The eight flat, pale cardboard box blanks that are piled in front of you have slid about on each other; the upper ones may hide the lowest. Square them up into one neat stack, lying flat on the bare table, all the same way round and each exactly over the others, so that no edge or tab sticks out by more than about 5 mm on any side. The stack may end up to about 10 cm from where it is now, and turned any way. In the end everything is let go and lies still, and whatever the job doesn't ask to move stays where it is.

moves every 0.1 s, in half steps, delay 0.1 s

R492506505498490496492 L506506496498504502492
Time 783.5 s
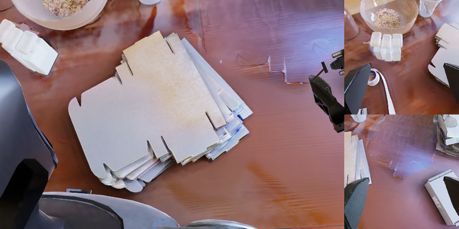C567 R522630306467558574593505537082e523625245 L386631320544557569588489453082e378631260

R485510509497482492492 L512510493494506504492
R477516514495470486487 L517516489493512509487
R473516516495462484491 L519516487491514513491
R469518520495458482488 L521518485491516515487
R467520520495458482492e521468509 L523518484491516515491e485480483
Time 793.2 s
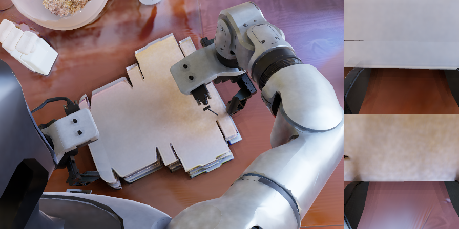C567 R479678324469594484456501590082e507620288 L421680299534593511543494410081e376627267

R479502479495494508500 L510500493e498496504
R479502481495494508500 L510500495e498494504
R479502481495494508500 L510500495
R479502483495494508500 L510500497
R479502483495494508500 L510500497
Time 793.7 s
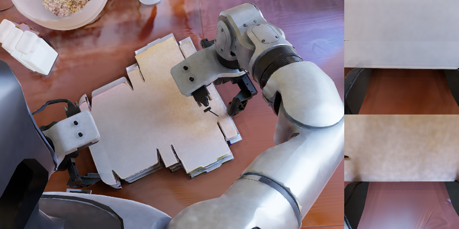C567 R479678324470594484456501590082e508619288 L421680299534594510544494410081e376626268

R479502483495494508500 L508498499
R479502483494494506500 L508498499
R481502483494494506500 L508500497
R498500494496498502500 L502498498
R512498505496500498500 L496498498498500498500
R524488498496512502484 L488480501496510502484
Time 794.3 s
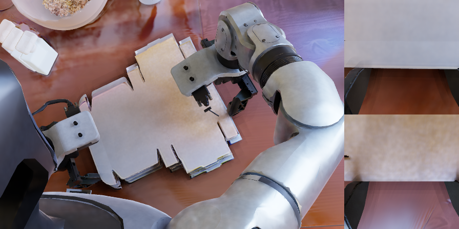C567 R479678324470594483455502589082e509619287 L421680299535593510543494410081e375625268

R538478494498528504484 L478462503498522506484
R544468473501538508474 L477448520500530506474
R534462462503538510482 L486446531498534502483
R515462455503530512474 L509458551498530498474
R509466453505526512483 L516476565498524502482
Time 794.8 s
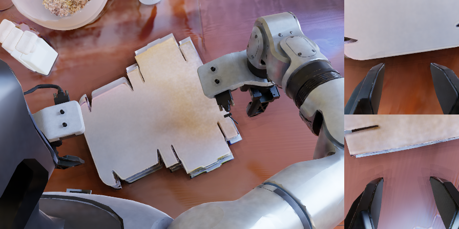C567 R491674316467594488477504597042e519616279 L418670304533594502525493403042e373616274

R507470451505524510491 L527488570498520502490
R500476470505516508500 L513498545498512504500
R492480466505516508483 L507502550498514502483
R491488452505520508483 L508500564500516500483
R498490436502524506491 L516496585504520498491
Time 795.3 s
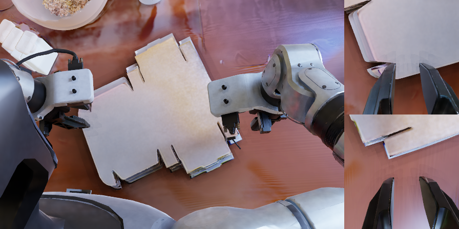C567 R493672305463593495493502600018e526612268 L424669317533594496511492401018e379616285

R482488435505526508482 L511500581502522498482
R473488432505526508483 L511500583502524498483
R470488438505524508495 L507498576504520498494
R460496444504524506500 L502504558504520496500
R450504445504526506500 L501510544503524492500
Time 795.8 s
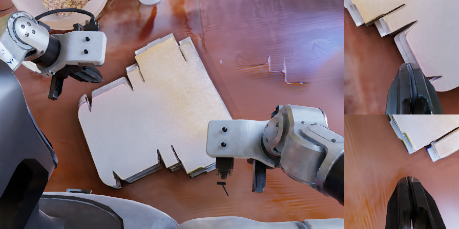C567 R490671290460591505512500599000e530610257 L427670331535593490495491401000e387617294

R457508453502522504500 L502506536503520492500
R456510465502522504500 L504508524503522492500
R454514477502522502500 L503510516503520492500
R452516475498522504500 L505512512503520490500
R474514478496516500500 L503504512503514492500
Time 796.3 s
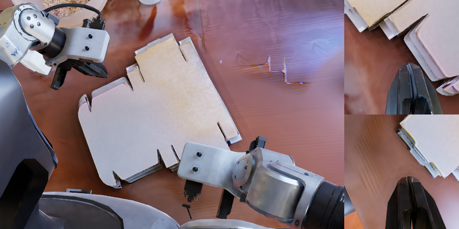C567 R480674285459590515528497596000e527618254 L428675334538591484480491403000e391620296

R479510483496514500500 L505504508503510492500
R477508489498514500500 L504506506503510492500
R475506490498514502500 L507506508501508492500
R483506489498512502500 L505502510503508492500
R483504489496510502500 L505500510504506494500
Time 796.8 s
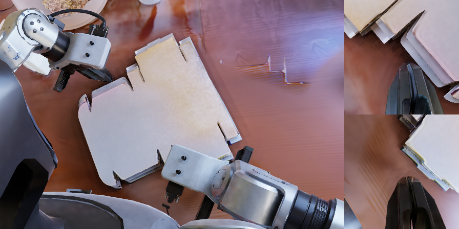C567 R475676284462590521540496592000e522627253 L428679333541589479471491405000e395622297

R485502491498508504500 L503494510504504496500
R491504491498504502500 L505496510
R497508490 L503500510
R495512490 L503504510
R493510492 L505504510
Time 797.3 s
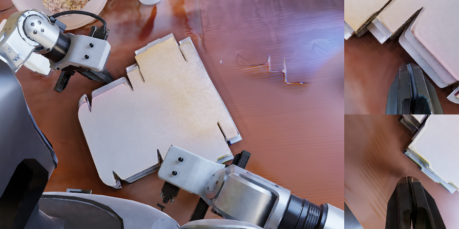C567 R473678283462590522543496590000e520629253 L428680333542588478468492406000e396622298

R495506492 L505504508
R499506488 L502502506
R501504486 L502502504
R501504486 L504502504
R501506486 L502502504
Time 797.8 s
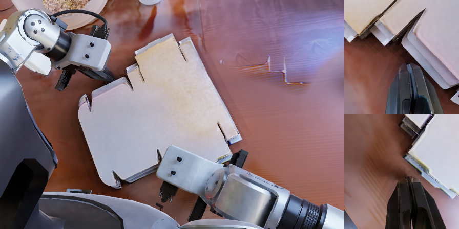C567 R472678284461589523542495590000e519630253 L429680334542588479467493406000e397623298

R501506486 L502502504
R501504486 L502502504
R501504486 L500502504
R496504494 L504502502
R490502501 L508500499
R486502507 L512500495
R486500505496500502500 L516500493
R486500507 L515500491
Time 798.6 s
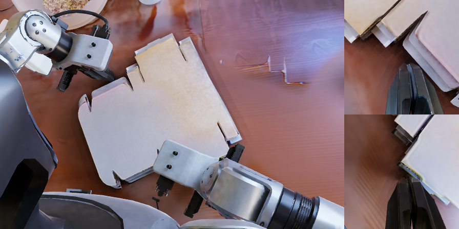C567 R471678287462590523542494590000e518631255 L430680333542589480469494405000e396623297

R484500507 L513500491
R486500505 L512500493
R488500503498502502500 L512500493498502498500
R490500503 L511502491
R492500503e501496510 L513502491
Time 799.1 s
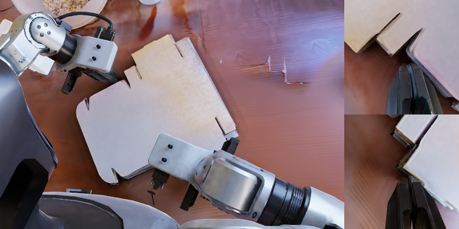C567 R470678289463590522542495591000e516632258 L431680333542589481470494405000e395623297

R494498500e505494508 L515502487
R490498497 L515502487496504496500
R492498499 L517500485496506494500
R492496499 L515502483494506494500
R492496499 L515502483494506494500
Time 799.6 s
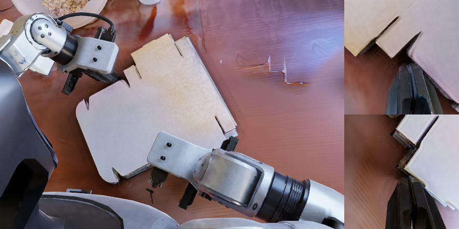C567 R470678289463590522542496590000e516632260 L432680332542589482469495405000e395623297

R492496499 L515502485494506496500
R492496499 L515502485494506496500
R492496499 L515502485494504496500
R492496499 L515500485494504496500
R492496499 L515500485494504496500
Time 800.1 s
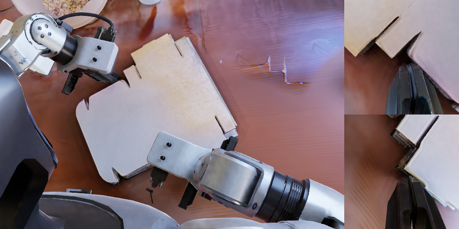C567 R470678289463590522542496590000e516632260 L432680332542589481470495405000e395623297

R492496499 L515502485494506496500
R492496499 L515502485494506494500
R496498498494500506500 L506498496496502498500
R500498498484500507500 L497496508496498502500
R517490491486488507500 L493482512496488506500
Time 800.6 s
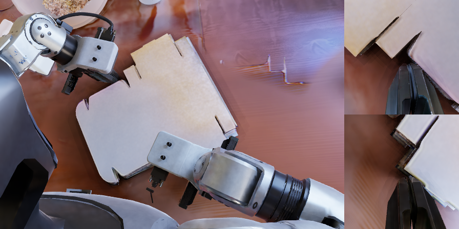C567 R470678289461590518542499591000e518629260 L432680332542589480470493405000e394622297

R533482484492478503500 L491466517501476510500
R545474485496470502500 L491452515503468512500
R533468488497464508500 L499442512505466508500
R547468509498464506500 L491448491504464506500
R550470523498464506500 L482454471506464506500
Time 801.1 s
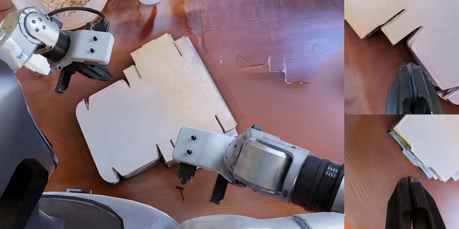C567 R482673290461592508524502597000e526617262 L428674332536592487491490401000e389619295

R531480520498476506500 L488468475504476504500
R520488525498480506516 L490474469504482500516
R520492533498480504516 L473480462506480500516
R533494546500478500512 L463480448506478502512
R527498550500476500518 L465478450506478500519
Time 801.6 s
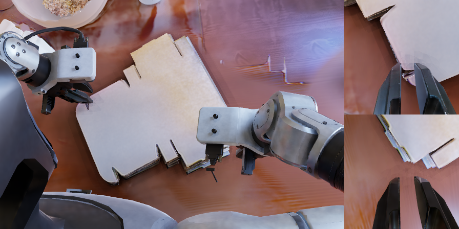C567 R489670298457590501507503600016e528610264 L420672320533594493509489401015e380616286

R518500557500476500517 L467480450506478498517
R512500559500478500510 L469482450506480498510
R506500566498476498518 L477484453508476497518
R505502572498474498517 L487488457508474495517e479482447
R501502552498480498509 L496488476508480495510e488492463
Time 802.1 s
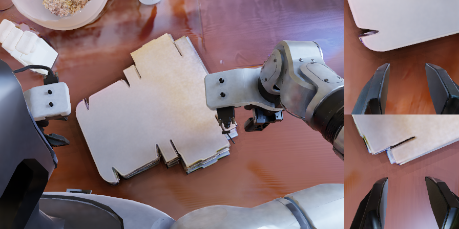C567 R489670313457590493488502599048e523613274 L411672305532595498527488404047e372611274

R501514548500480496517 L510492495512478497518
R483520553500474498517 L518502501512474497517
R470524556500468500526 L522520493506470498526
R471526546500470498518 L524524500506474496518
R472522526500468496509 L522526507504484496510
